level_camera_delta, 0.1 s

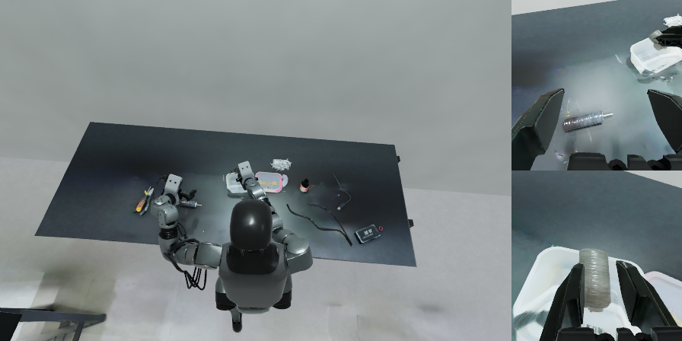R -41 1123 611, -29 60 74, 93 1 36, 28. L -266 1007 482, 32 60 73, 93 -4 -38, 82. Camera 1197, 1 87 49, 100 -2 0

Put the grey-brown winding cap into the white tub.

R499533482488497494472 L500500500500500500501
